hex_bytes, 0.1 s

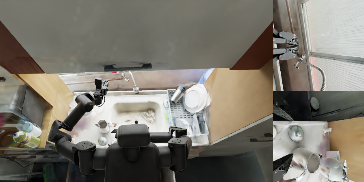R -211 1361 305, -83 54 15, 17 -1 98, 95. L -235 1140 721, 10 47 88, 99 -1 -10, 0. Camera 1561, 1 88 48, 100 -1 0

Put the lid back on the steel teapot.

7F57F0804800800800001800800800800800800FFF
